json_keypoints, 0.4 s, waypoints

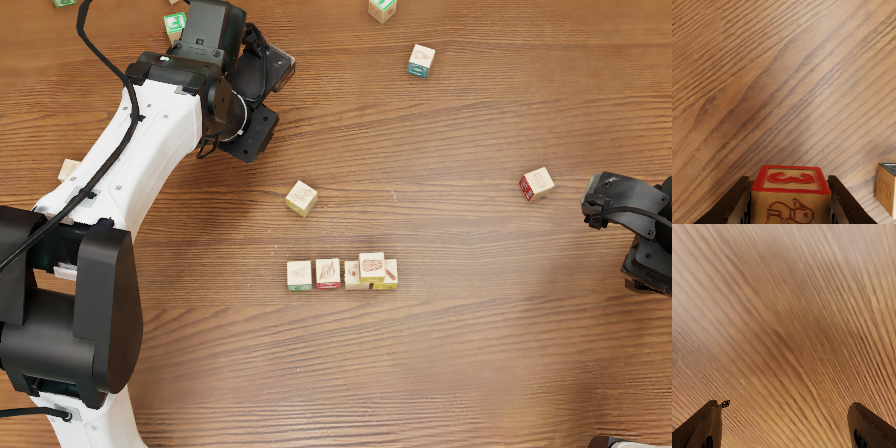R 243 -316 133, -1 0 -100, 87 -49 -1, 62. L 440 122 85, 30 -20 -93, -58 -81 -1, 29. Camera 28 30 890, 33 -1 -94, -3 -100 0
{"right": {"points": [244.2, -316.6, 253.1, 207.0, -296.2, 133.7, 278.0, -336.5, 132.6]}, "left": {"points": [403.7, 146.0, 197.0, 425.4, 101.5, 84.9, 454.1, 141.7, 85.4]}}

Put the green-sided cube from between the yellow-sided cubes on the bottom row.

{"right": {"points": [244.1, -316.5, 252.9, 206.8, -296.1, 133.4, 278.1, -336.6, 132.4]}, "left": {"points": [313.2, 107.6, 216.6, 313.0, 55.9, 106.6, 348.2, 70.6, 106.2]}}
